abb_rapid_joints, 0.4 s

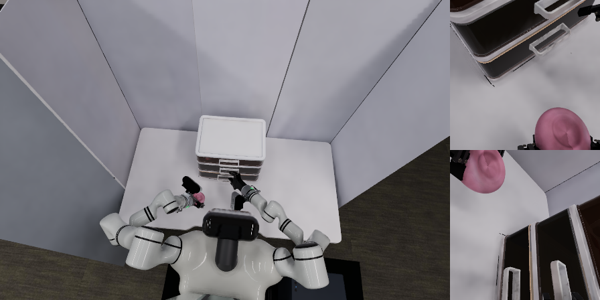R joints 17 112 -133 -80 -1 19 -36, 418 5 171, 66 54 -52, 61 1 79, 31. L joints -13 -91 129 113 -29 -66 -20, 285 165 138, 34 -22 -92, -55 -84 0, 55. Camera -93 18 1453, 46 2 -89, 10 -99 2
T_ROB_R: MoveAbsJ [17.2,112.1,-133.1,-80.4,-1.3,18.6,-36.4], vmax, fine, tool0;
T_ROB_R: g_MoveTo 30.8;
T_ROB_L: MoveAbsJ [-13.4,-91.4,129.5,112.8,-28.6,-66.1,-20.4], vmax, fine, tool0;
T_ROB_L: g_MoveTo 55.0;

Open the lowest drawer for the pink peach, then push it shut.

T_ROB_R: MoveAbsJ [11.5,113.2,-134.3,-83.1,-4.9,18.6,-37.6], vmax, fine, tool0;
T_ROB_R: g_MoveTo 31.1;
T_ROB_L: g_MoveTo 53.1;
